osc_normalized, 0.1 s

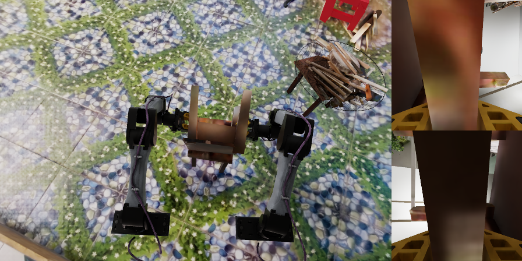R 410 -146 421, 10 99 -9, -98 8 -18, 30. L 422 55 431, -8 -100 -6, 98 -9 19, 28. Camera -9 40 1336, 40 0 -92, 4 -100 2

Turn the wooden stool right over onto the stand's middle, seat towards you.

[0.000, -0.003, -0.013, 0.002, -0.002, -0.004, 0.47, -0.001, -0.003, -0.013, -0.004, -0.009, -0.001, 0.50]
